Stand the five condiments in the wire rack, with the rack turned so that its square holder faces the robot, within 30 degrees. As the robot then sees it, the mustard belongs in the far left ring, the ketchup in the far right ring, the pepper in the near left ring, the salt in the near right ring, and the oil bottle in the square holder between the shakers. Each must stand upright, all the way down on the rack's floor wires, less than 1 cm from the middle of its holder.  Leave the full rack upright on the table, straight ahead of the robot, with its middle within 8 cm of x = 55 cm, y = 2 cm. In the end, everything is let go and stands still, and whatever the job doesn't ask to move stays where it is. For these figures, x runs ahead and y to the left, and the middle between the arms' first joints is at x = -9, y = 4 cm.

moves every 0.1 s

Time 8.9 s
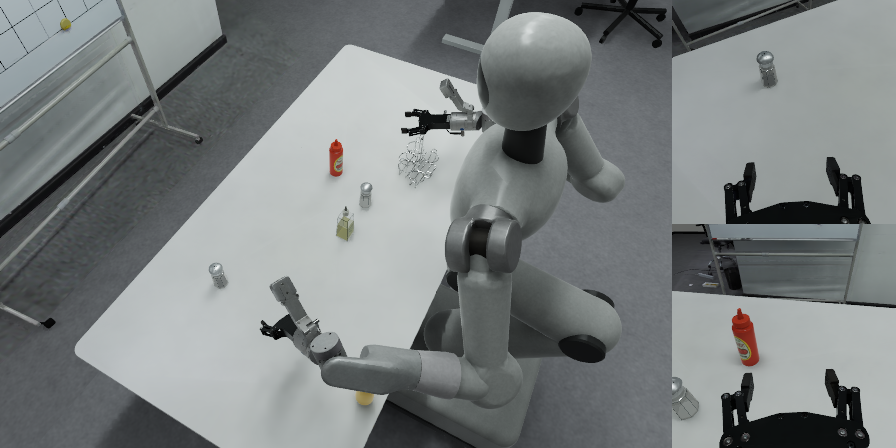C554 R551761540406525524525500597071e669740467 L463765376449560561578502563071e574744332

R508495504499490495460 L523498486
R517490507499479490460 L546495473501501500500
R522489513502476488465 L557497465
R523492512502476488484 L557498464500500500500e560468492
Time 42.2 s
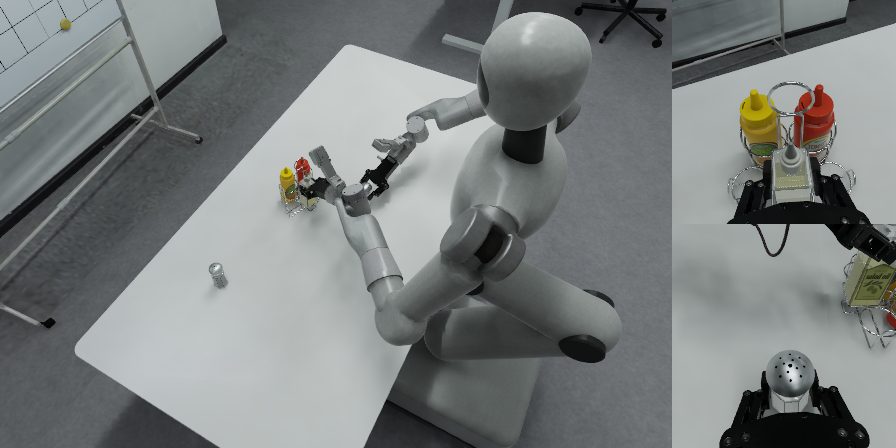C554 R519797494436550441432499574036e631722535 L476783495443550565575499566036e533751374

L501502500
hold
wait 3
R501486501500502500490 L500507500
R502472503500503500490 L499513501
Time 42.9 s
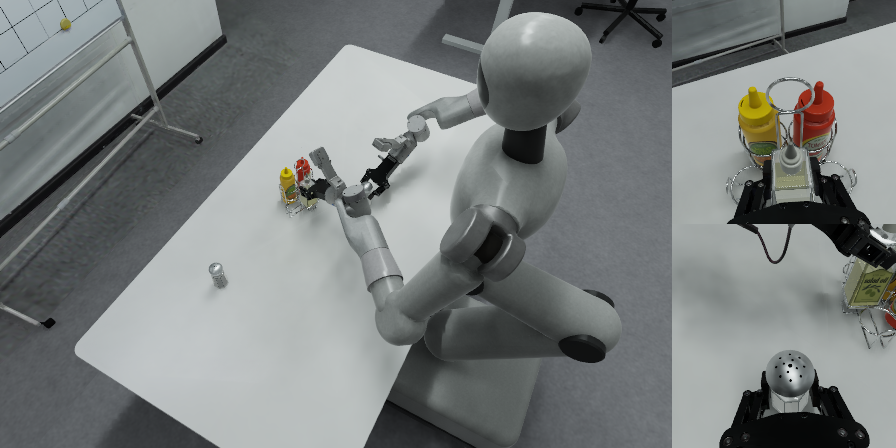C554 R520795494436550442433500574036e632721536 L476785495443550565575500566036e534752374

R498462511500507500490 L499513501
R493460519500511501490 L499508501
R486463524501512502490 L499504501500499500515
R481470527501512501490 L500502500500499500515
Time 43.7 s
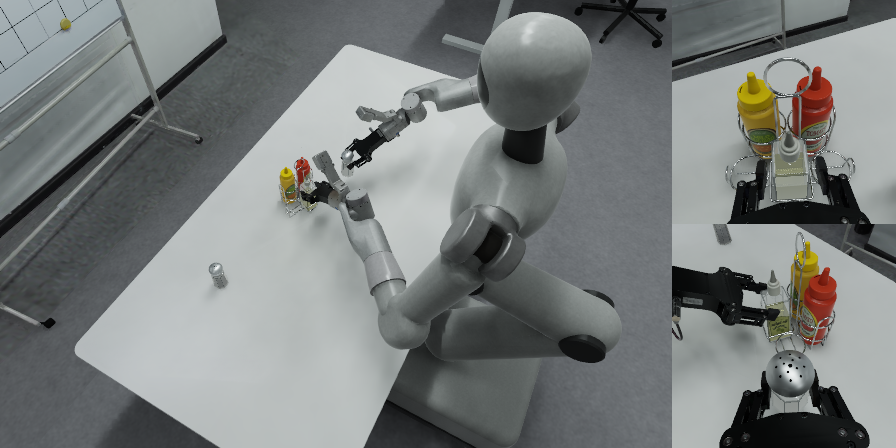C554 R502778511422552466460499591036e631718537 L479785492443550565575500566049e535752370

R456496491499510502490 L515481468499501499520
R458498485499511502490 L510480460499502498520
R467504481498508502490e477527485 L495483452498502498513e505492456
R474506480498506502490e481524484 L484487447498502498500e502486454
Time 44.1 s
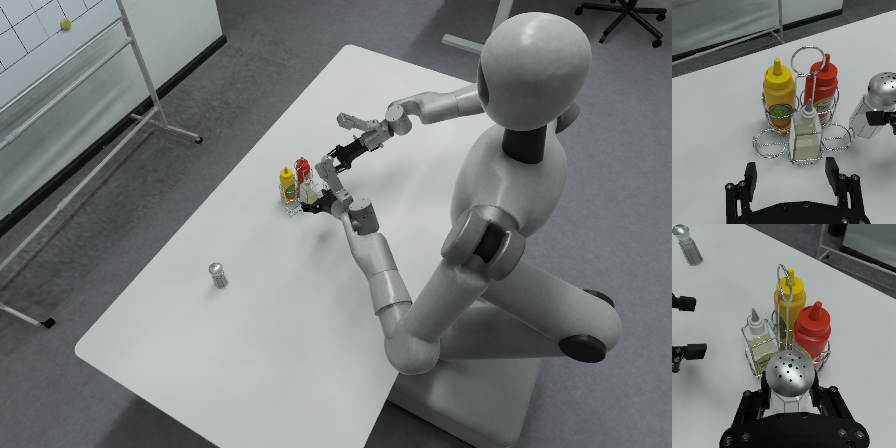C554 R487780507417551477472499596036e621727533 L480778475446553566577499564069e537749355

R486508488499504500490 L471493446498501499500
R493504493 L464499447
R497501500 L458502449499501500500
R498498499 L455506449
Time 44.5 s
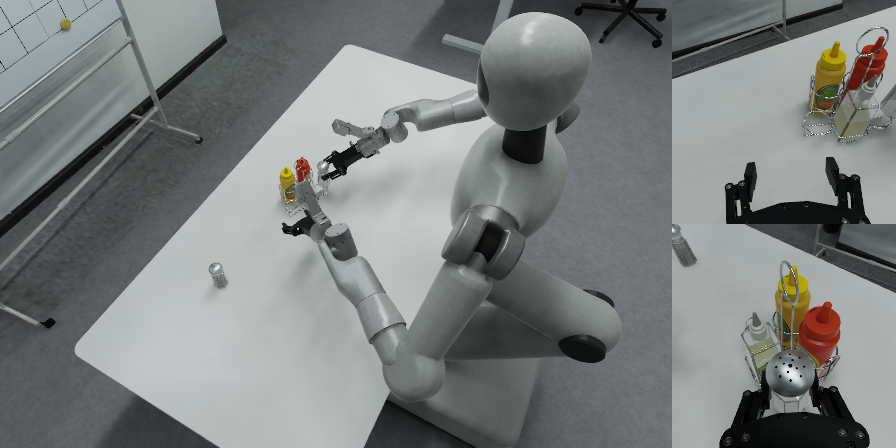C554 R485783504417551478474500597036e618730531 L466778455449554567579499561069e534740339

R498497499 L451507448498499500500e497480477
R498497500 L453507449498500500500e498484483
R498497500 L453507450498500500500
R499497500 L451508449498500500500
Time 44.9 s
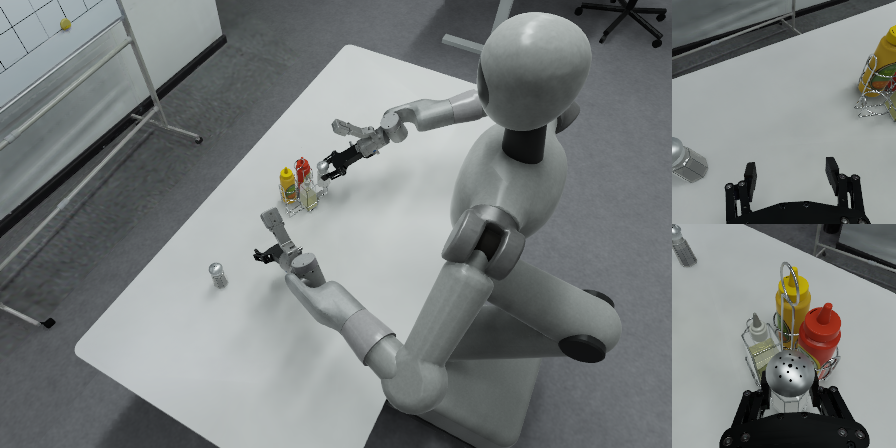C554 R485782504417551478474500597036e618730531 L448781435451556567580499560069e532732331

R499497500 L450506451498500500500
R499498500 L449506452498500500500
R499498500 L455505458498501500500
L460504462
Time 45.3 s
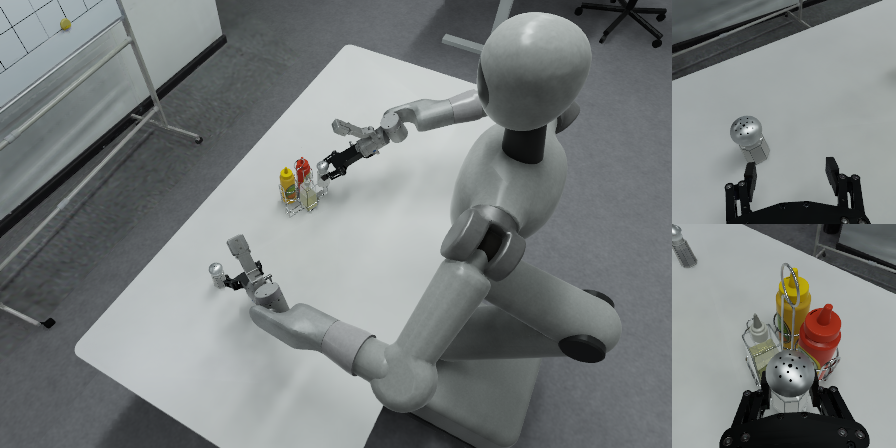C554 R485782504417551478474500597036e618730531 L430785417453558566581500558069e526727332

L470502473499500500500e490501510
L478501481e492502510
L487499492
L493498497
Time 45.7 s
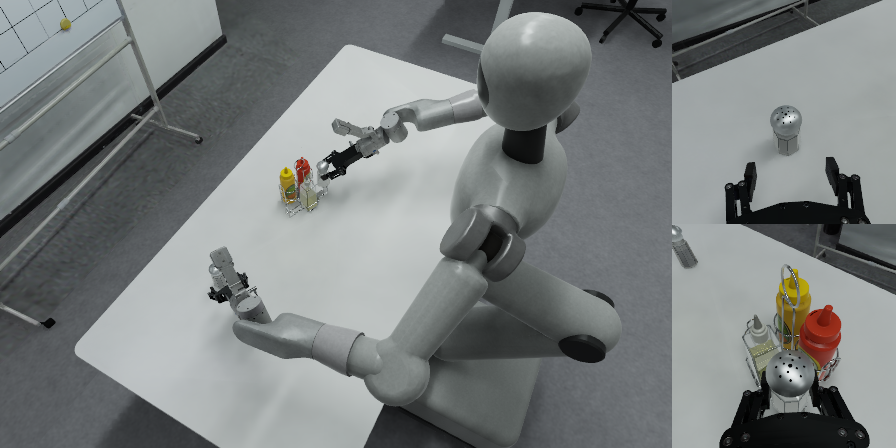C554 R485782504417551478474500597036e618730531 L423786410453559566581500558069e523728334

L498498501
L499498500
L499498500
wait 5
R494502498 L493507508
R489503496500501500490 L488514517
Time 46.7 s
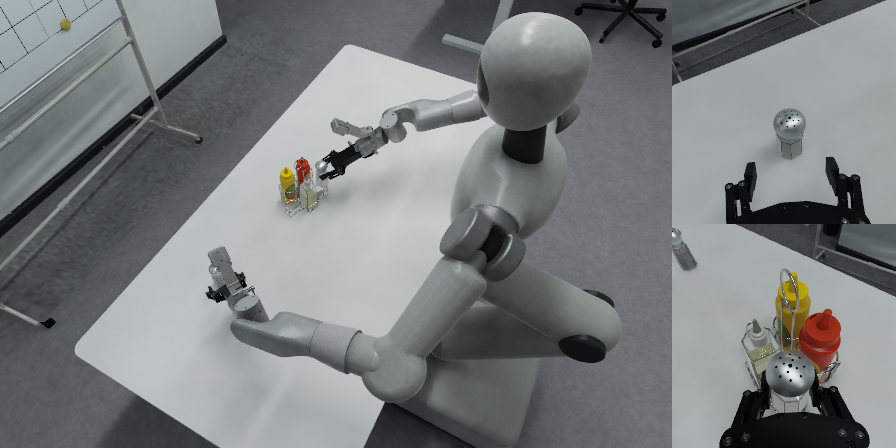C554 R483782504416550478475500597036e617731531 L421787412453559566581500558069e522728337

R492508496 L487518523
R499514497 L486517522
R502517499 L485517522
R503518498 L485517522
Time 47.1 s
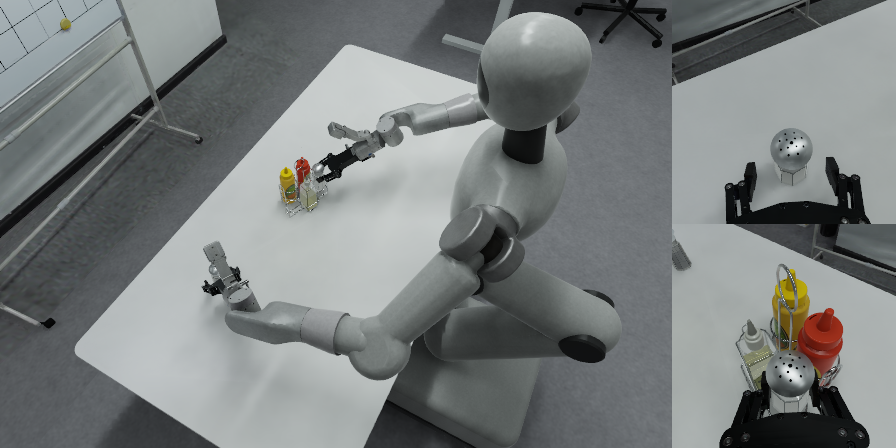C554 R481785504416550479476499597036e615732529 L415795420453559566581500558069e517732349

R502519497 L491511515500500499460
R502519497 L496505508500500499460
R503520497 L498502502500500500465
R503521497 L500502501500500500484
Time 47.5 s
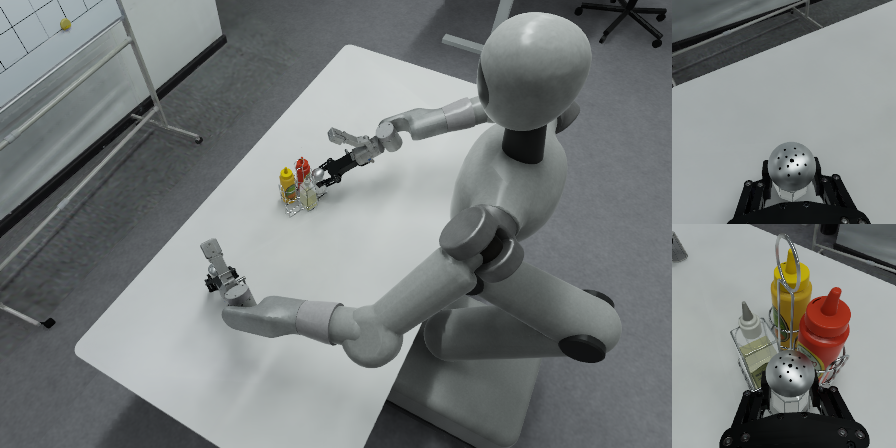C554 R481791504416550479476499597036e614734528 L413796423453559566581500558038e514732354

R503520497 L501502500499500500485
R502517497 L501502500499500500485
R502511498 L501502500
R502507497 L501502500
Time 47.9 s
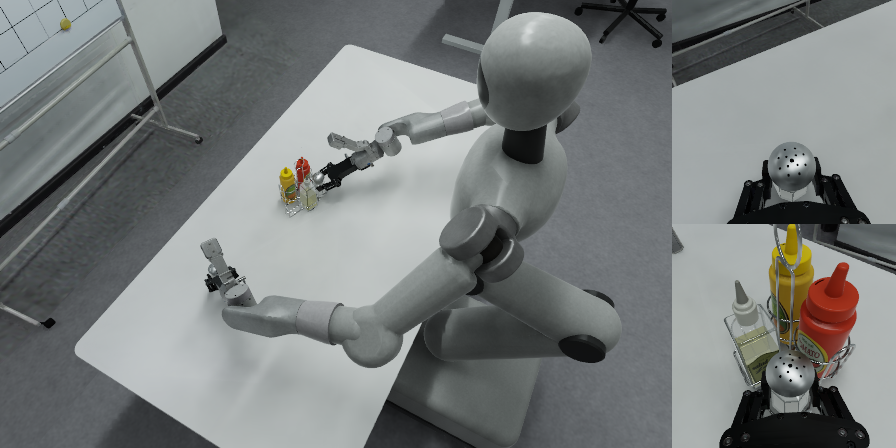C554 R481795504416550479476499597036e613735526 L413796423453559566581500558038e514732354

R502504497
R502504497
R503504498
R503504498
R502503499
R501502499
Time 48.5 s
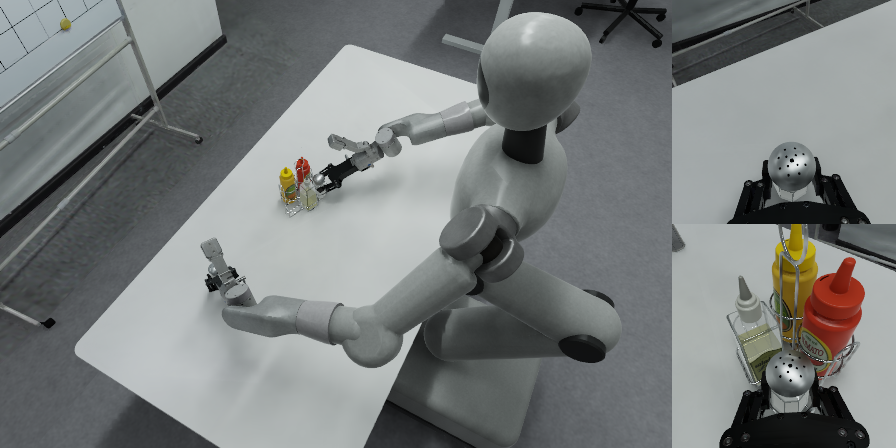C554 R481796503416550479475500597036e613735526 L413796423453559566581500558038e514732354

hold
hold
hold
hold
R500500500500500500515 L504489504500502500490
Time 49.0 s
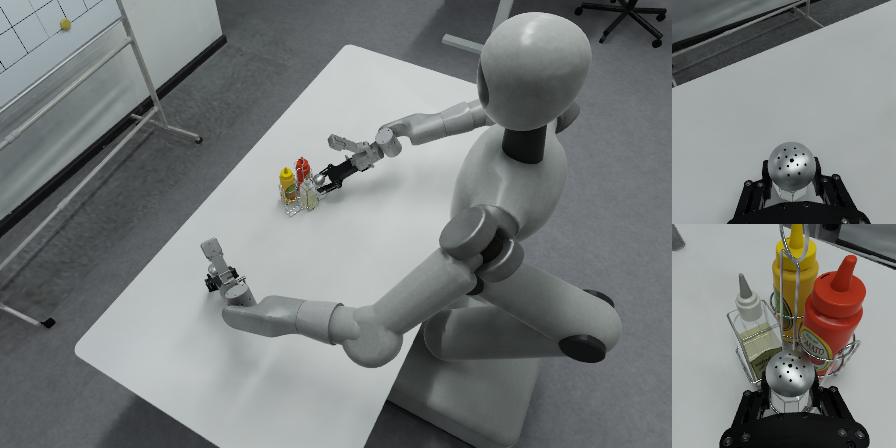C554 R481796503416550479475500597037e613735526 L414796424453559566582500558038e514732354

R500500500500500500515 L508476508500503500490
R503498501500500500512 L518470522501508500490
R506497502 L528471535502513501490
R517490506 L536476545502517501490
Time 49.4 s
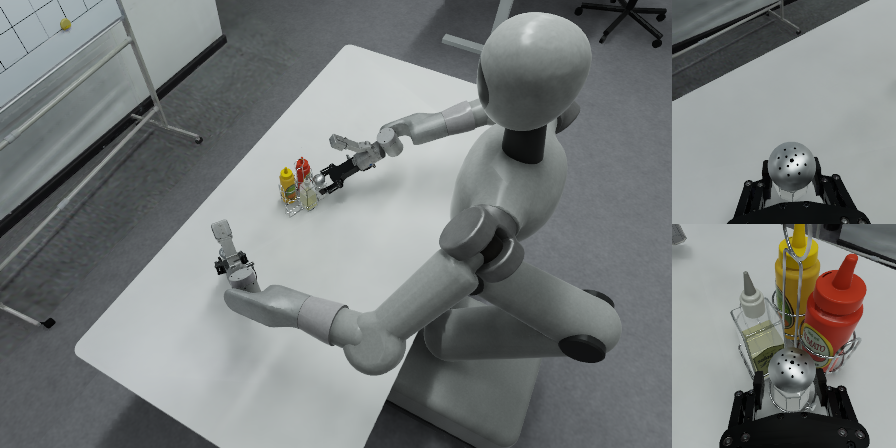C554 R484795503416550478475500597050e616734527 L424788434464560571589500546038e515730351

R527483509 L538480547501518501490
R535479518500501500521 L537481550501518501490
R539478524500501500521 L538481552502518501490
R543476534501501500513 L538483553502518501490e494504523
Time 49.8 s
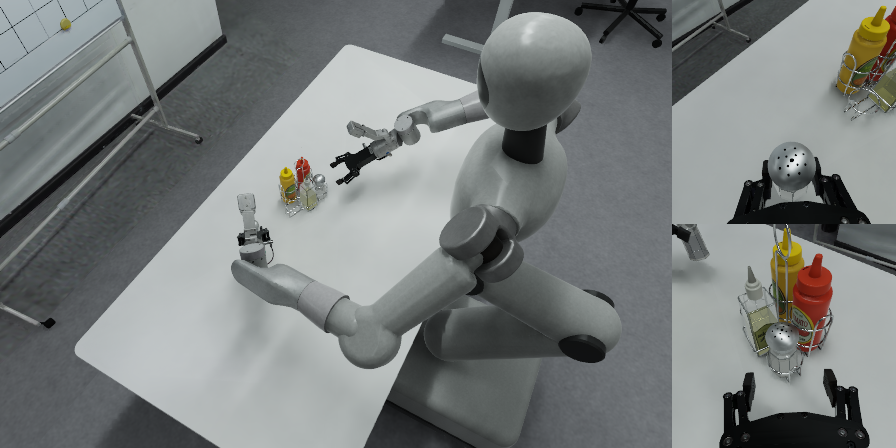C554 R497786510416550478475500597069e629726533 L441783454484560578598500520038e513730355

R546475539 L538485553501519501490e494504528
R542478539 L538485554502518500490
R538481535 L537486551502518500490
R524488522 L533490545502515500490
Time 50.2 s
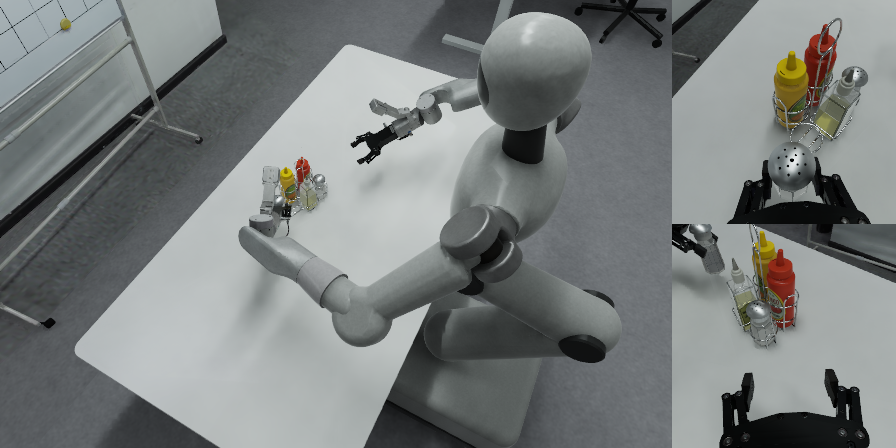C554 R513778523416550479476500597070e642712537 L458780474506560580600499494038e510731367

R512494512 L526493539502512501490
R503496503 L518499528501509501490
R500497502 L512501521501506500490
R499497500 L504501511
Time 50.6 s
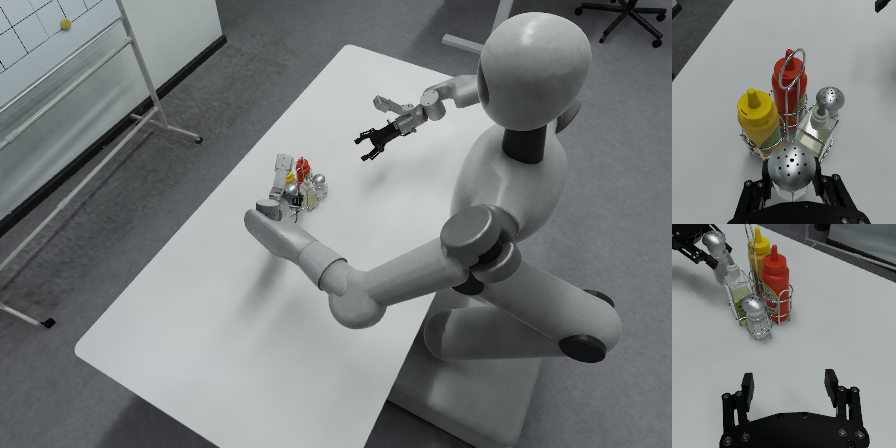C554 R515777525416550479476499597070e644709538 L466782484515560579598499482038e509731375

R499497501 L500498506
R499498501 L497497502
L498495502
L498495501
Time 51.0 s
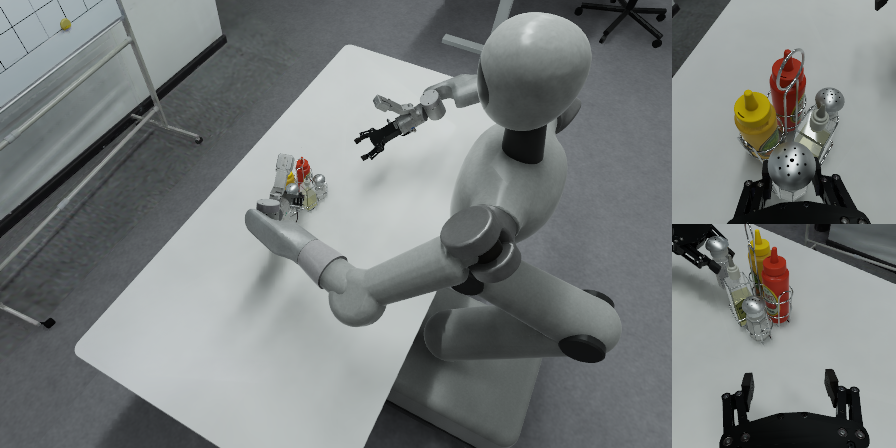C554 R515777525416550479476499597070e644709538 L466783485515560579598499482038e509731377

L498494501
L498494501
L498495501
L499497501
L499498501
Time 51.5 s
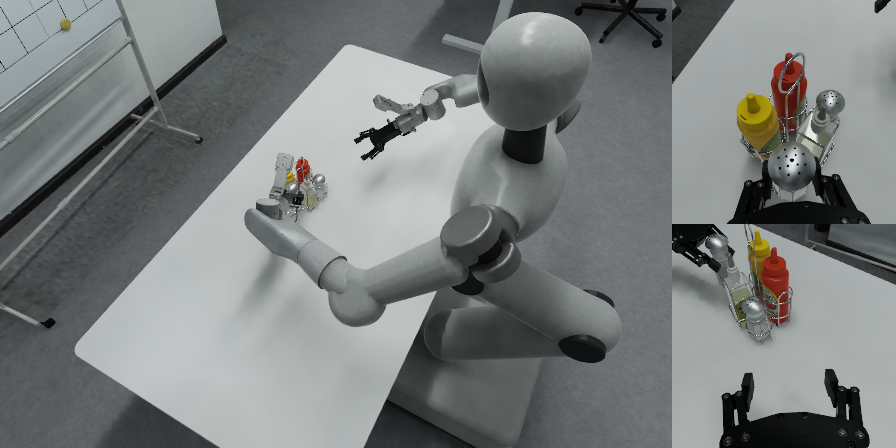C554 R515777525416550479476499597070e644709538 L466782485515559579598499482038e509730377

hold
hold
hold
hold
L500500505
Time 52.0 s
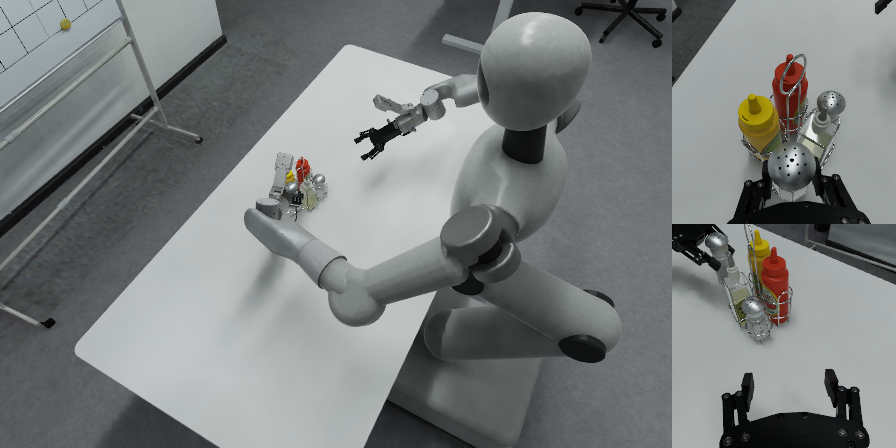C554 R515777525416550479476499597070e644709538 L465782485515559579598499482038e509730377

L499500510500499500490
L500506508
L501513502
L501516499
